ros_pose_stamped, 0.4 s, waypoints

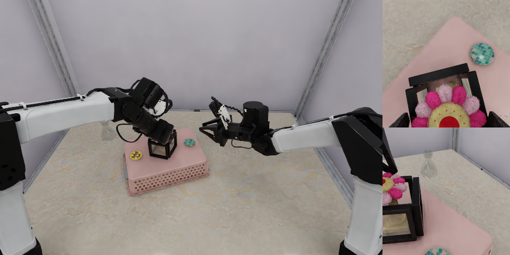R 407 -42 175, 43 88 -22, 90 -43 1, 25. L 380 109 167, 50 -28 -82, -50 -87 0, 79. Camera -170 11 650, 77 -1 -64, 0 -100 2
right_pose: {position: {x: 0.4068, y: -0.0415, z: 0.1752}, orientation: {x: -0.659, y: -0.419, z: -0.532, w: 0.327}}
right_gripper: {position: 0.0250}
left_pose: {position: {x: 0.3795, y: 0.1090, z: 0.1668}, orientation: {x: 0.922, y: -0.248, z: 0.289, w: 0.075}}
left_gripper: {position: 0.0792}

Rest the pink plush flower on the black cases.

right_pose: {position: {x: 0.4066, y: -0.0415, z: 0.1752}, orientation: {x: -0.659, y: -0.419, z: -0.532, w: 0.328}}
right_gripper: {position: 0.0262}
left_pose: {position: {x: 0.3700, y: 0.1141, z: 0.1875}, orientation: {x: 0.926, y: -0.249, z: 0.276, w: 0.071}}
left_gripper: {position: 0.0796}
